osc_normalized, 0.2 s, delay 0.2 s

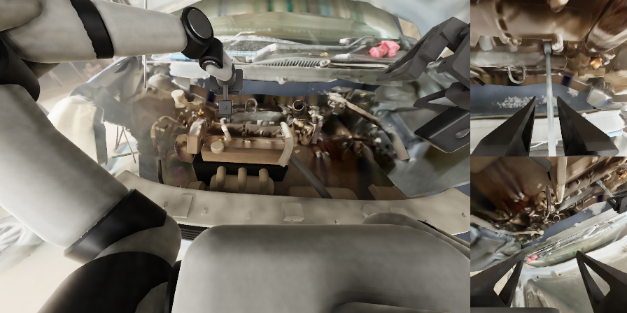R 326 -246 60, 79 3 -61, 27 88 39, 89. L 595 85 -62, 67 -1 -74, 2 100 0, 36. Base. Camera 65 62 158, 68 -1 -73, 0 -100 1

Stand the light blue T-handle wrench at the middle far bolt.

[0.000, 0.000, 0.000, 0.000, 0.000, 0.000, -0.99, -0.193, -0.007, 0.056, -0.004, 0.007, -0.002, -0.33, 0.000, 0.000, 0.000]
